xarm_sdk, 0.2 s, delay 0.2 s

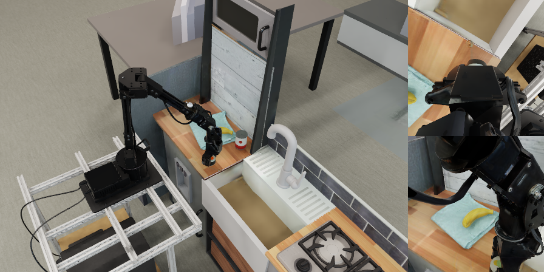R 227 -108 50, 0 0 -100, -86 -51 0, 33. Camera -223 -788 945, 38 61 -70, 84 -54 0
arm.set_servo_cartesian([227.4, -108.4, 49.7, -179.9, -0.2, -59.4])
arm.set_gripper_position(562)

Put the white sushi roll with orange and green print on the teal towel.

arm.set_servo_cartesian([245.2, -69.9, 100.8, -179.9, -0.6, -59.4])
arm.set_gripper_position(455)
